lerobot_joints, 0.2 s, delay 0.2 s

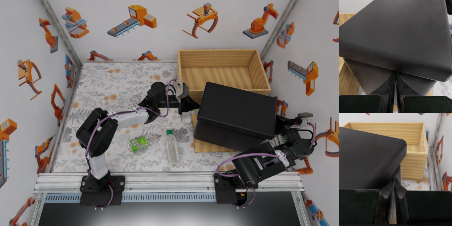R joints -70 68 18 74 -79 28, 233 -457 228, 98 17 7, 17 -98 -7, 0. L joints -43 105 66 41 48 -1, 283 -131 231, -3 -100 2, -100 3 2, 0. Camera -160 12 962, 49 -2 -87, -2 -100 1
{"right_j1.pos": -69.7, "right_j2.pos": 68.2, "right_j3.pos": 17.8, "right_j4.pos": 74.0, "right_j5.pos": -79.5, "right_j6.pos": 27.6, "right_grip.pos": 0, "left_j1.pos": -42.8, "left_j2.pos": 105.5, "left_j3.pos": 66.0, "left_j4.pos": 40.9, "left_j5.pos": 48.1, "left_j6.pos": -0.5, "left_grip.pos": 0}

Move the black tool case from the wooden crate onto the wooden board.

{"right_j1.pos": -71.3, "right_j2.pos": 63.7, "right_j3.pos": 19.5, "right_j4.pos": 60.3, "right_j5.pos": -75.8, "right_j6.pos": 17.5, "right_grip.pos": 14, "left_j1.pos": -40.2, "left_j2.pos": 101.2, "left_j3.pos": 61.0, "left_j4.pos": 42.3, "left_j5.pos": 49.3, "left_j6.pos": -1.3, "left_grip.pos": 14}
